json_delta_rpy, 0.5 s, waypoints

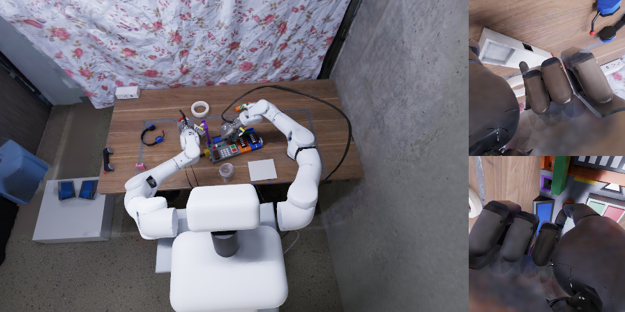R 569 -22 65, 14 -15 -98, -36 -93 9, 0, tips -37 -151 228, -39 -159 232, -20 -140 138, -1 -142 133, 16 -149 128. L 622 183 76, -1 6 -100, 79 62 3, 59, tips -91 129 214, -93 203 219, -43 152 124, -25 150 119, -8 162 111. Camera -192 -21 1305, 47 -1 -88, -6 -100 -1

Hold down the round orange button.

{"right": {"position": {"x": -0.2, "y": 0.1, "z": 0.0}, "thumb": {"thumb_x": -0.1, "thumb_y": 0.3, "thumb_z": 0.2}, "index": {"index_x": 0.0, "index_y": 0.1, "index_z": 0.0}}, "left": {"position": {"x": -57.3, "y": -21.2, "z": 3.1}, "rotation": {"roll": 3.3, "pitch": 1.9, "yaw": -7.7}, "grip": 0.40, "thumb": {"thumb_x": 3.7, "thumb_y": 7.9, "thumb_z": -0.2}, "index": {"index_x": 4.7, "index_y": -9.7, "index_z": 0.1}}}
